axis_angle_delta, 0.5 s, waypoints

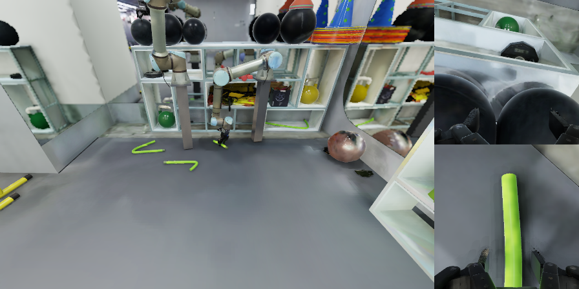R -45 25 4, 22 15 -96, 56 -83 0, 56. L 373 590 1046, 49 0 -87, 1 100 1, 88. Camera -1538 341 971, 83 -15 -54, -18 -98 -1

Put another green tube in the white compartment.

right position: -0.1 -0.3 -0.7; rotation: -0.89 0.15 0.43 0.2; gripper: 5.6
